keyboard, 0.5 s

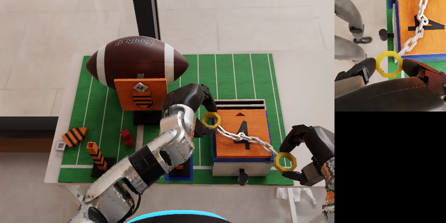R 203 633 259, -55 83 3, 7 1 100, 39, tips -14 60 129, -15 108 127, -48 44 59. L 61 635 360, 58 81 -10, 13 3 99, 39, tips 11 63 125, 12 111 132, 47 44 55. Camera 757, -5 85 52, 100 5 0

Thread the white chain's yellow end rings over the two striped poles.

R> a2 r22 s5 q10 x39 L> a7 r20 q8 x39
